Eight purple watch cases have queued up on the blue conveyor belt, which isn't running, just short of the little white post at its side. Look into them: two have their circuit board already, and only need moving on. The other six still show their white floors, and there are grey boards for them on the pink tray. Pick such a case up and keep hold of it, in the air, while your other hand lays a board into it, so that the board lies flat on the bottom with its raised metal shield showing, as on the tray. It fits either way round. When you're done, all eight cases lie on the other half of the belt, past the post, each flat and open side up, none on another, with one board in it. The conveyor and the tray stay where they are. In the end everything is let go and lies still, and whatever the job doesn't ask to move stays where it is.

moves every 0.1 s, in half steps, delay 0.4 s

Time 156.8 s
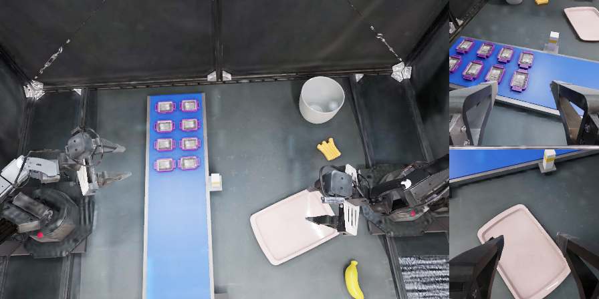C568 R547713307428568508515504599062 L438715335581552526469501595062

hold
hold
hold
hold
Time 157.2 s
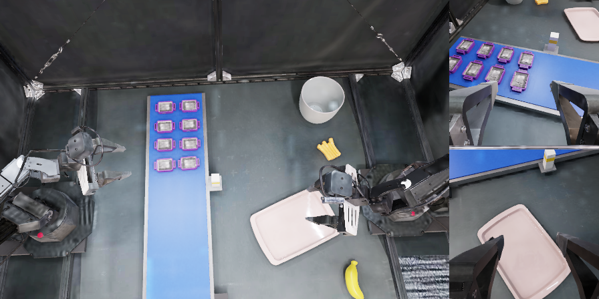C568 R547713307428568508515504599062 L438715335581552526469501595062

hold
hold
hold
hold
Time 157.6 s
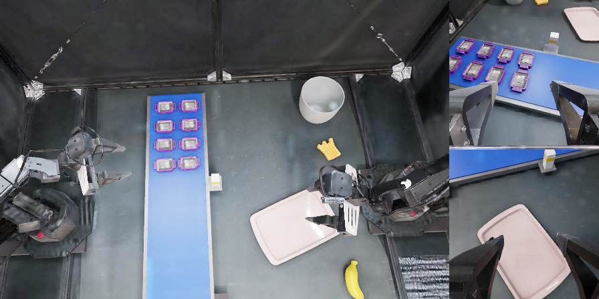C568 R547713307428568508515504599062 L438715335582552526469501595062

hold
hold
hold
hold
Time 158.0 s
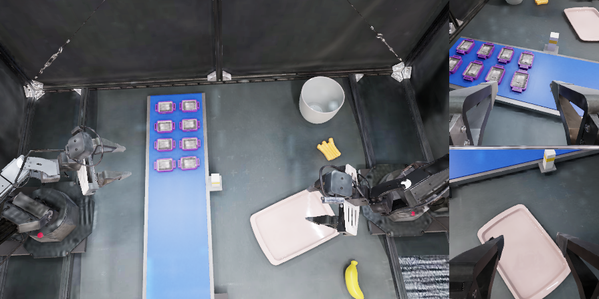C568 R547713307428568508515504599062 L438715335582552526469501595062

done
